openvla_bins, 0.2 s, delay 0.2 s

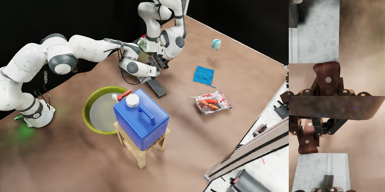R 68 -177 1268, 39 -4 92, 53 83 -20, 1. L 119 -249 1328, -29 24 93, -52 -86 6, 28. Camera 1004, 0 -57 -82

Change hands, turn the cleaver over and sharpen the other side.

127 128 128 128 128 128 0 127 128 128 128 128 128 0
